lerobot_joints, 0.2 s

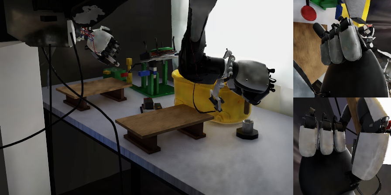R joints -48 -47 42 -95 -80 117, 450 -304 143, 80 48 -35, -52 85 -4, 12, tips 34 94 73, 35 55 76, 22 77 10, 38 76 -3, 52 74 -17. L joints 91 -40 73 -147 87 -94, 393 326 130, 26 1 -97, 6 -100 1, 36, tips 32 -100 75, 33 -37 77, 21 -71 12, 36 -70 -1, 51 -70 -13. Camera -400 -886 438, 60 74 -30, 78 -63 0
{"right_j1.pos": -47.8, "right_j2.pos": -47.0, "right_j3.pos": 42.2, "right_j4.pos": -95.0, "right_j5.pos": -80.2, "right_j6.pos": 117.1, "right_grip.pos": 13, "right_thumb_x.pos": 34.1, "right_thumb_y.pos": 93.7, "right_thumb_z.pos": 72.7, "right_index_x.pos": 35.1, "right_index_y.pos": 55.1, "right_index_z.pos": 76.4, "right_middle_x.pos": 22.3, "right_middle_y.pos": 77.3, "right_middle_z.pos": 9.7, "right_ring_x.pos": 38.2, "right_ring_y.pos": 75.7, "right_ring_z.pos": -3.2, "right_little_x.pos": 51.7, "right_little_y.pos": 74.0, "right_little_z.pos": -17.4, "left_j1.pos": 91.3, "left_j2.pos": -39.8, "left_j3.pos": 72.8, "left_j4.pos": -146.5, "left_j5.pos": 86.9, "left_j6.pos": -93.5, "left_grip.pos": 38, "left_thumb_x.pos": 32.1, "left_thumb_y.pos": -99.6, "left_thumb_z.pos": 74.9, "left_index_x.pos": 33.1, "left_index_y.pos": -37.1, "left_index_z.pos": 77.2, "left_middle_x.pos": 21.3, "left_middle_y.pos": -70.9, "left_middle_z.pos": 11.7, "left_ring_x.pos": 35.5, "left_ring_y.pos": -69.9, "left_ring_z.pos": -0.6, "left_little_x.pos": 51.1, "left_little_y.pos": -69.6, "left_little_z.pos": -12.8}

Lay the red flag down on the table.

{"right_j1.pos": -44.2, "right_j2.pos": -43.5, "right_j3.pos": 38.6, "right_j4.pos": -91.1, "right_j5.pos": -79.8, "right_j6.pos": 104.3, "right_grip.pos": 0, "right_thumb_x.pos": 34.1, "right_thumb_y.pos": 93.8, "right_thumb_z.pos": 72.7, "right_index_x.pos": 35.1, "right_index_y.pos": 55.0, "right_index_z.pos": 76.4, "right_middle_x.pos": 22.3, "right_middle_y.pos": 77.3, "right_middle_z.pos": 9.7, "right_ring_x.pos": 38.3, "right_ring_y.pos": 75.8, "right_ring_z.pos": -3.1, "right_little_x.pos": 51.8, "right_little_y.pos": 74.0, "right_little_z.pos": -17.4, "left_j1.pos": 91.3, "left_j2.pos": -39.8, "left_j3.pos": 72.8, "left_j4.pos": -146.5, "left_j5.pos": 86.9, "left_j6.pos": -93.5, "left_grip.pos": 45, "left_thumb_x.pos": 32.1, "left_thumb_y.pos": -99.2, "left_thumb_z.pos": 74.9, "left_index_x.pos": 33.2, "left_index_y.pos": -37.4, "left_index_z.pos": 77.1, "left_middle_x.pos": 21.3, "left_middle_y.pos": -70.9, "left_middle_z.pos": 11.7, "left_ring_x.pos": 35.5, "left_ring_y.pos": -69.9, "left_ring_z.pos": -0.6, "left_little_x.pos": 51.2, "left_little_y.pos": -69.6, "left_little_z.pos": -12.7}
